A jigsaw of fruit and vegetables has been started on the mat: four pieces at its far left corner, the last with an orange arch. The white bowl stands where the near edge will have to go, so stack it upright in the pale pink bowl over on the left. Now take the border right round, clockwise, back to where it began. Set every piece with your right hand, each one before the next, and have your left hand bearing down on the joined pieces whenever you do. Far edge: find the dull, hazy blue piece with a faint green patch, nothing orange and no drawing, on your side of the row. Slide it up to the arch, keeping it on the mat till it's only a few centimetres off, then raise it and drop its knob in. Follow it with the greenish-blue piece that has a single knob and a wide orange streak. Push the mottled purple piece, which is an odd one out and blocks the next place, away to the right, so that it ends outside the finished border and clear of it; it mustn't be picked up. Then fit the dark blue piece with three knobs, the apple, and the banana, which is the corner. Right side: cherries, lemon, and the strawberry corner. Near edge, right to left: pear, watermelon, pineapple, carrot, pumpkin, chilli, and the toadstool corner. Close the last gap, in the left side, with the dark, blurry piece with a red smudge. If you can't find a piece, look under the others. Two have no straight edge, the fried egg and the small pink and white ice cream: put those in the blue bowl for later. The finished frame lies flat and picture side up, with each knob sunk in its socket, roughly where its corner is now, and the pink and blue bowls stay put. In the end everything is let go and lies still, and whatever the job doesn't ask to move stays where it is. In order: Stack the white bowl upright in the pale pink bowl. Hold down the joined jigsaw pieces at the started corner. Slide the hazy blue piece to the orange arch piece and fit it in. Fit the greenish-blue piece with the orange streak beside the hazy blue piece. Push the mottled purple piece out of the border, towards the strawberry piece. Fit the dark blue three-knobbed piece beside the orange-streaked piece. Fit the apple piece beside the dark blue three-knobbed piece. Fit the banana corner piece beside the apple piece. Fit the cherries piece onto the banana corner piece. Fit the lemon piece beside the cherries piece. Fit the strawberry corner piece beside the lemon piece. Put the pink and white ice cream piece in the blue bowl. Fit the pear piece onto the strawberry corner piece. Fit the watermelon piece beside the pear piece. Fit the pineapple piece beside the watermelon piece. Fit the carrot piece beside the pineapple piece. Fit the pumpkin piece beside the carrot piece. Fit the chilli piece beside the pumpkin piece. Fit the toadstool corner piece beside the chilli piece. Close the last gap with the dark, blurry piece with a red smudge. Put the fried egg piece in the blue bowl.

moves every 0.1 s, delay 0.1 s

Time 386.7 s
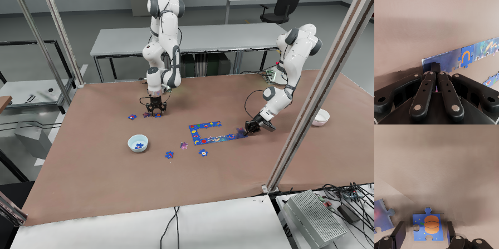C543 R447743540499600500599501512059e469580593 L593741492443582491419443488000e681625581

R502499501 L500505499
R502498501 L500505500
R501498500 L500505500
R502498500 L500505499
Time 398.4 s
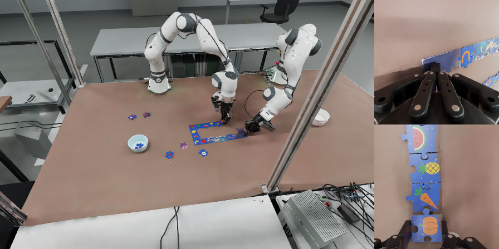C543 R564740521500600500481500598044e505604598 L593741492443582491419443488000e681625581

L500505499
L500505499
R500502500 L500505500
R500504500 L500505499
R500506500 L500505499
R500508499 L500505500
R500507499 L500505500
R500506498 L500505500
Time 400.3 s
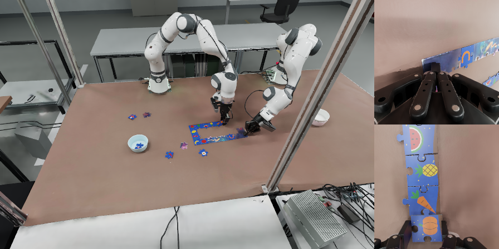C543 R563742521499600499481501598044e505605598 L593741492443582491419443488000e681625581

R503499498 L500505499
R502500499 L500505500
L500505499
L500505499
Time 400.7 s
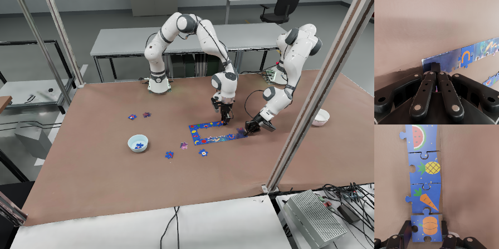C543 R564742521500600499481501598044e505605598 L593741492443582491419443488000e681625581

L500505499
L500505500
L500505500
L500505499
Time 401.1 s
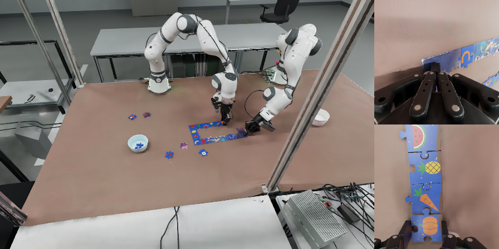C543 R564742521500600499481501598044e505605598 L593741492443582491419443488000e681625581

L500505499
L500505500
L500505500
L500505499
L500505500
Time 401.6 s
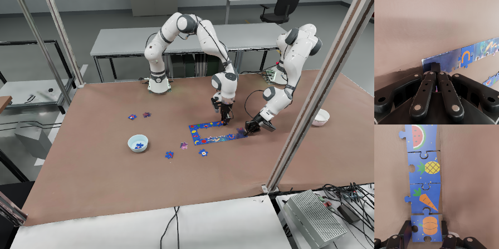C543 R564742521500600499481500598044e505605598 L593741492443582491419443488000e681625581

R500499500500500500514 L500505499
R500499500500500500509 L500505499
R500499500500500500509 L500505499
L500505499
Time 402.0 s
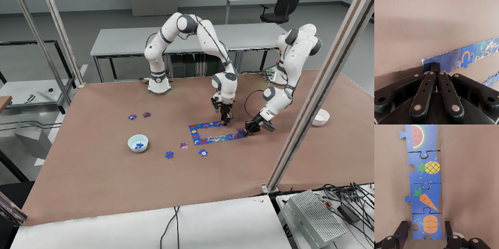C543 R564742521500600500481500598053e505605598 L593741492443582491419443488000e681625581

L500505499
L500505499
L500505499
L500505499
L500505500
L500505500
R493488496500497500500 L500505499
R487477491500494500500 L500505499
R476478483501488500500 L500505499
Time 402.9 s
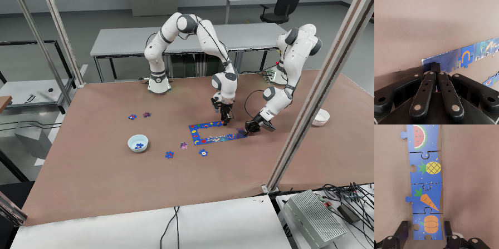C543 R563742520500600499480500598053e505605597 L593741492443582491419443488000e681625581

R466481478501484500500 L500505500
R465488480500484501500 L500505500
R460494480500483501500 L500505499
R459497482500481502500 L500505499
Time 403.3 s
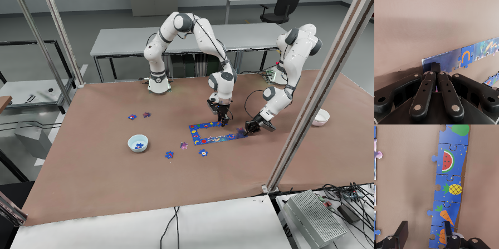C543 R556737512501600500466500594053e502603594 L593741492443582491419443488000e681625581

R464498487500483502500 L500505499
R476498495500474501500 L500505499
R487497503500464501500 L500505499
R494496508499450500500 L500505500
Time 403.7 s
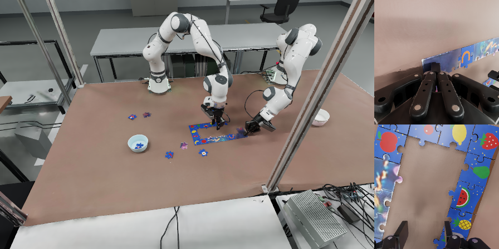C543 R547737505500600501446499584053e499602589 L593741492443582491419443488000e681625581

R497496509499440500500e477485487 L500505500
R497495508499435500500e475486486 L500505499
R496495506499433499500 L500505499
R496495505498432498500 L500505499
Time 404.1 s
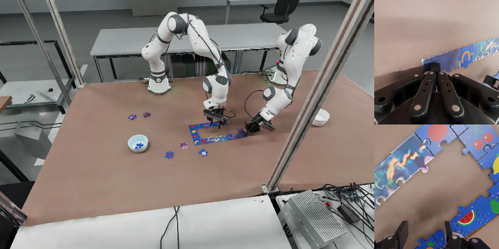C543 R547738506499600502411498545053e495601585 L593741492443582491419443488000e681625581

R497496504498431498500 L500505500
R497497506498431499500 L500505500
R498497507497431499500 L500505499
R499497506497431499500 L500505499
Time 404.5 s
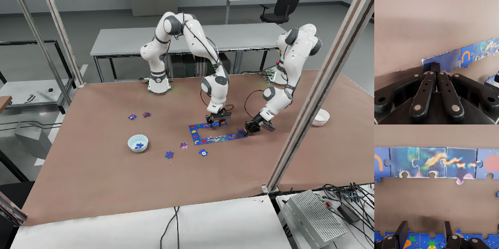C543 R547737506500600503403500475053e490599580 L593741492443582491419443488000e681625581

R499497506498430499500 L500505500
R499497506498430499500e479493488 L500505499
R499497506498430499500e478494487 L500505500
R499497505498437499500 L500505500
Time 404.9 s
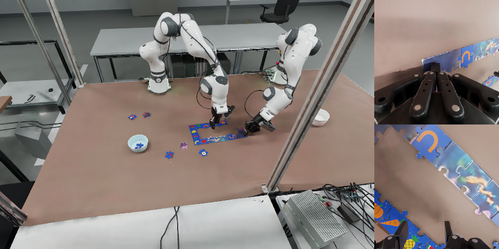C543 R546737506499600502453502412053e486599576 L593741492443582491419443488000e681625581

R500497505498444498500 L500505499
R488497496498456499500 L500505499
R478498488498466499500 L500505500
R474499485497476500500 L500505499
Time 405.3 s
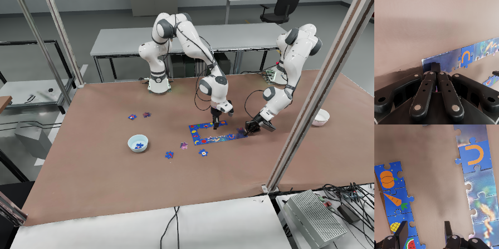C543 R545737505500600502507502400053e481599572 L593741492443582491419443488000e681625581

R469499482498479500500 L500505500
R467499482498480500500 L500505499
R472499486498482499500 L500505499
R471500485498481499500 L500505499
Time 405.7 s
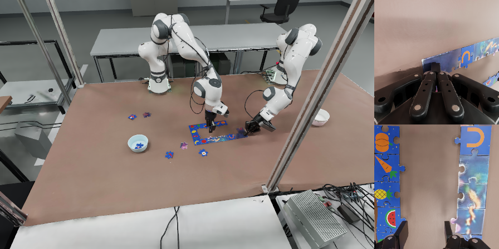C543 R535736496500600502528502404053e476599569 L593741492443582491419443488000e681625581

R470500484498480500500 L500505500
R474501486498482500500 L500505500
R473501484498481500500 L500505499
R472501482498480500500 L500505499
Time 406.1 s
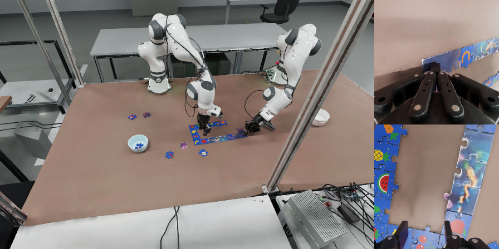C543 R524736489500600502545502410053e471599566 L593741492443582491419443488000e681625581

R476502484498482500500 L500505499
R475502481498481500500 L500505499
R474502479498480500500 L500505500
R479503480499482500500e480506487 L500505500
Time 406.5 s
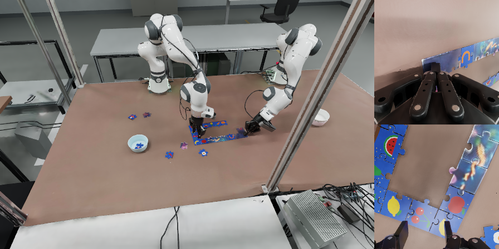C543 R514736483500600501560501420053e466599563 L593741492443582491419443488000e681625581

R478503477499481500505e479508485 L500505499
R476505474499480499500 L500505499
R479505477499482500500 L500505500
R477506475499481500500 L500505499
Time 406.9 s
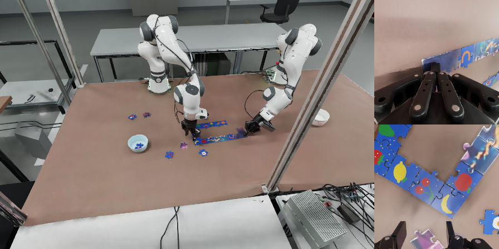C543 R504735475500600501574500433058e460599561 L593741492443582491419443488000e681625581

R477506475500480500500 L500505499
R482505477500482500500 L500505499
R480505475500482500500 L500505500
R477505473499480501500 L500505499
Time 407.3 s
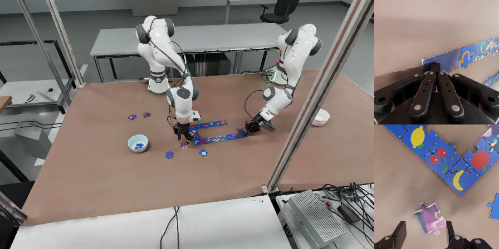C543 R494735468500600501585500447058e454602558 L593741492443582491419443488000e681625581

R481505476499482501500 L500505499
R479505474499481500500 L500505500
R480505474500481500500 L500505499
R481505475500482500500 L500505499
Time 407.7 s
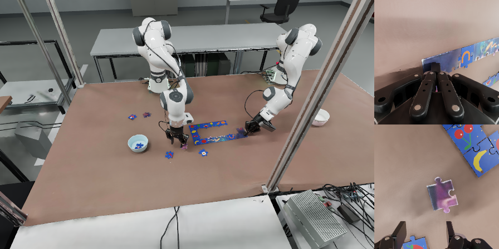C543 R485735461500600501593500463058e450604555 L593741492443582491419443488000e681625581

R484507477500485500500 L500505500
R489509481499487500500 L500505499
R494510484499489500500 L500505499
R498510488499491501500 L500505499
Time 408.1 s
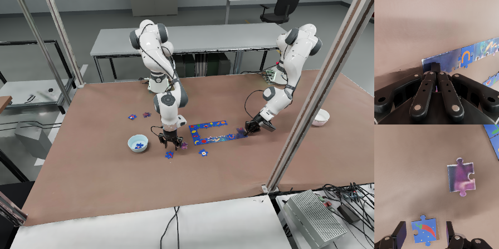C543 R477735455501600501597500475058e446607552 L593741492443582491419443488000e681625581

R501508490499492501500 L500505500
R503508492499494501500e490513492 L500505499
R503509493500494500500e489513492 L500505500
R503510493500495500500 L500505500
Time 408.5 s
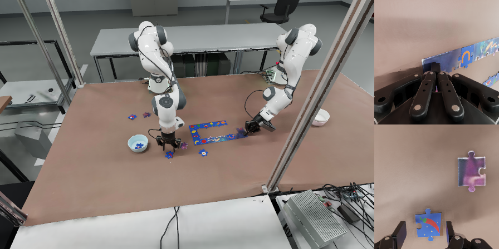C543 R474737452500600501599500483058e444610551 L593741492443582491419443488000e681625581

R501511492499496500500 L500505499
R503511493499496500500 L500505499
R506509495499496500500 L500505499
R508506496499497500500e494509495 L500505500
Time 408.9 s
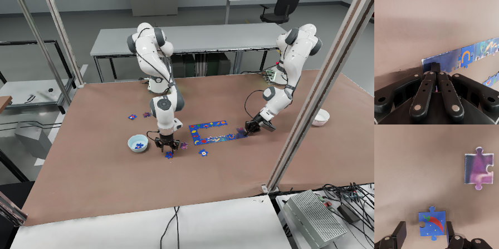C543 R472739451500600501599500485058e442612549 L593741492443582491419443488000e681625581

R509504496 L500505499
R509504497 L500505499
R508504498 L500505499
R507504498 L500505500
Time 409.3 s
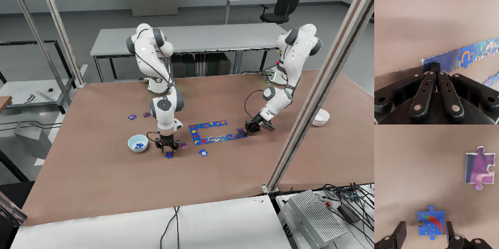C543 R473739450500600501599500488058e441613549 L593741492443582491419443488000e681625581

R505503499 L500505499
R503502499 L500505500
L500505499
L500505500
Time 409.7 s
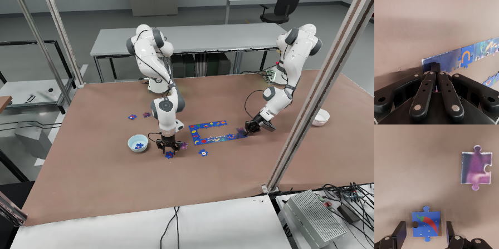C543 R474741450500600500599500488058e441614548 L593741492443582491419443488000e681625581

L500505499
L500505500
L500505500
L500505499
L500505499
L500505500
L500505499
L500505499
L500505500
L500505499
R499501501 L500505499
R499503501 L500505499
R499505501 L500505500
R499507501 L500505500
R499508500 L500505500
R499508500 L500505499
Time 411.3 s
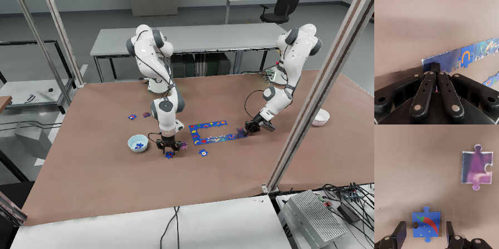C543 R474741450500600501599500488058e440615548 L593741492443582491419443488000e681625581

R499508499e493507497 L500505499
R499507498e492507497 L500505499
R500506498 L500505500
R500505498 L500505499
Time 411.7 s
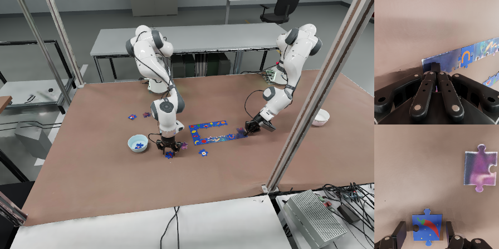C543 R474743450499600501599501488058e439616547 L593741492443582491419443488000e681625581

R501503498 L500505499
R502502498 L500505499
R503502497 L500505500
R502502497 L500505500
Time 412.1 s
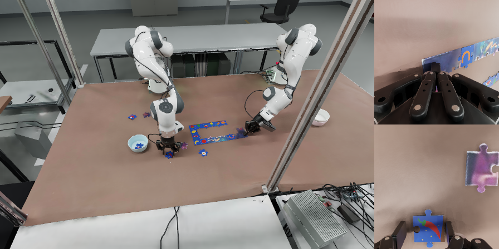C543 R474743450500600501599501488058e438616547 L593741492443582491419443488000e681625581

R501502497 L500505499
R501502498 L500505499
R501501498 L500505499
L500505500
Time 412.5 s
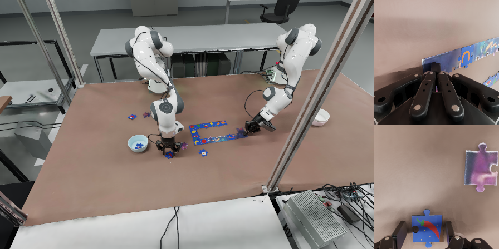C543 R474744450500600501599500488058e438617547 L593741492443582491419443488000e681625581

L500505499
L500505499
L500505500
L500505499
R500500500500499500495 L500505500
R500500500500499500495 L500505499
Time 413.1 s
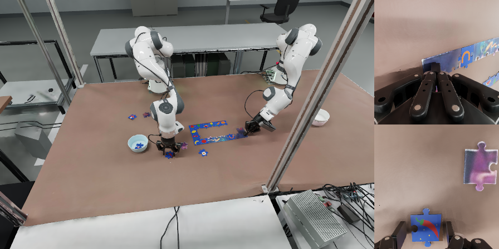C543 R474744450500600501599500487058e438617547 L593741492443582491419443488000e681625581

R500500500500499500490 L500505499
R500500500500500500495 L500505500
R500500500500500500490 L500505499
R500500500500500500495 L500505499
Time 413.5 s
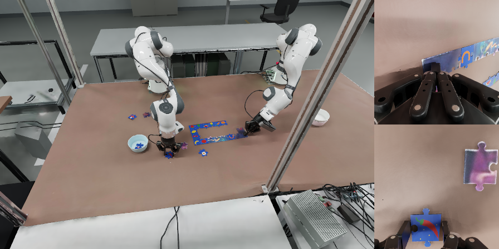C543 R474744450500600500599500488047e438617547 L593741492443582491419443488000e681625581

R500500500500500500460 L500505499
R499501500500500500460e494502499 L500505499
R499501500500500500460e494502499 L500505499
R500501501500500500460 L500505499
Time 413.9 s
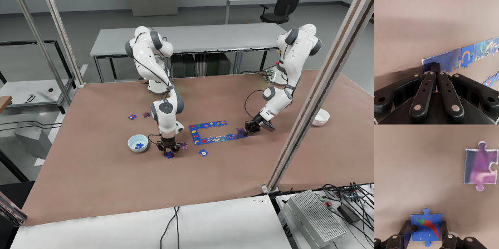C543 R474744450500600500599500488044e438617547 L593741492443582491419443488000e681625581

L500505499
L500505499
L500505500
R500501502 L500505500
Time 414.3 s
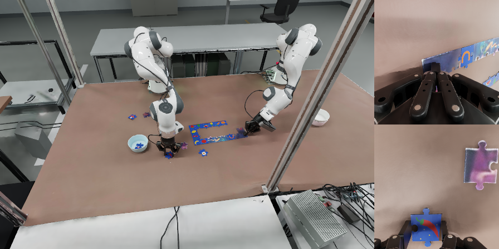C543 R474744449500600500599500488044e437618547 L593741492443582491419443488000e681625581

R500501502 L500505499
R500501502 L500505499
R500501502 L500505499
R500501502 L500505499
R500501502 L500505500
R500501502 L500505499
L500505499
L500505499
L500505499
L500505499
R504488504501502500490 L500505499
R508476507501504500490 L500505500
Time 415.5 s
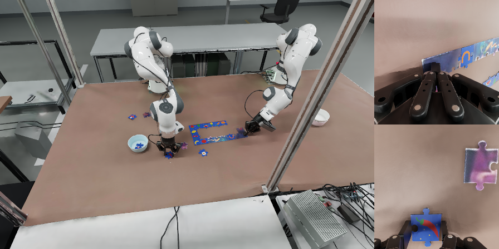C543 R474744450500600500599500488044e437617547 L593741492443582491419443488000e681625581

R507476506500518500490 L500505500
R504477503499531500490 L500505500
R500482503499545500490 L500505500
R499486504500555500490 L500505499
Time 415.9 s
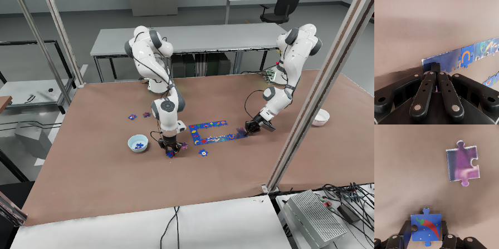C543 R476741450500600501594500467044e438616547 L593741492443582491419443488000e681625581

R498488503500561501490 L500505499
R498487502499564501490 L500505500
R499486500498564502490 L500505499
R499485498497565501490 L500505499
